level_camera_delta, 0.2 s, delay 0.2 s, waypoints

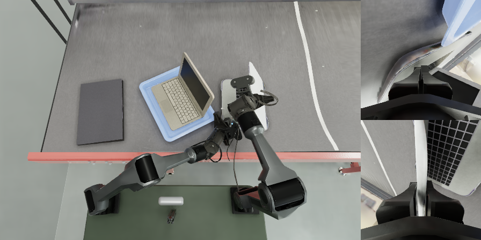R 288 727 343, 48 75 46, -85 52 4, 10. L 212 859 304, 50 50 71, -39 -61 70, 0. Camera 897, -1 94 34, 100 1 0

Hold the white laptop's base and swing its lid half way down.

R489512500497501483495 L494510500498498503500
